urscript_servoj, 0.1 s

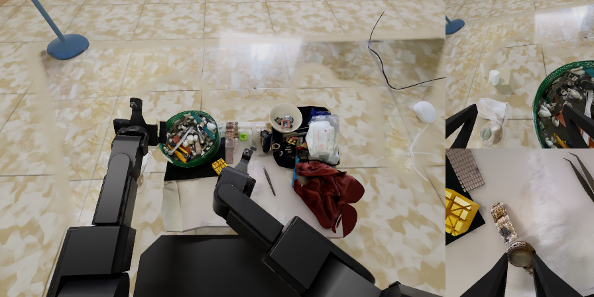R joints -9 -4 48 -78 -15 -72 63, 434 -21 43, 26 -10 -96, -40 -91 -1, 28. L joints 6 -8 1 85 -1 0 -35, 609 272 147, 83 10 -55, 2 -99 -15, 99. Torso joints 210. Base. Camera 217 23 666, 50 0 -87, -1 -100 0
servoj([-0.1513, -0.0674, 0.8434, -1.3693, -0.2656, -1.2504, 1.0913]) # right
rq_move(185) # right
servoj([0.1091, -0.1351, 0.0117, 1.4874, -0.0159, -0.0056, -0.6129]) # left
rq_move(2) # left
set_torso([0.210])
set_base([0.000, 0.000, 0.0000])

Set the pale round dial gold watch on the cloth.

servoj([-0.1314, -0.0924, 0.7980, -1.3305, -0.2705, -1.2063, 1.0442]) # right
rq_move(196) # right
set_base([0.000, 0.000, -0.0001])
